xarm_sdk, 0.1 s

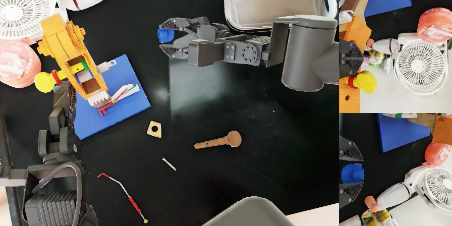R 495 -148 90, 64 51 -57, 77 -41 49, 39. L 448 96 198, 86 -38 -34, 36 -1 93, 1. Camera 190 1 928, 16 -8 -98, -46 -89 0
right.set_servo_cartesian([495.2, -147.6, 90.5, 139.5, -41.0, 91.0])
right.set_gripper_position(309)
left.set_servo_cartesian([447.9, 96.3, 198.0, 110.0, 7.2, 69.0])
left.set_gripper_position(8)

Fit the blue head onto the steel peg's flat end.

right.set_servo_cartesian([485.8, -134.4, 103.4, 128.9, -37.1, 98.3])
right.set_gripper_position(0)
left.set_servo_cartesian([447.9, 96.2, 198.1, 110.0, 7.2, 69.0])
left.set_gripper_position(15)
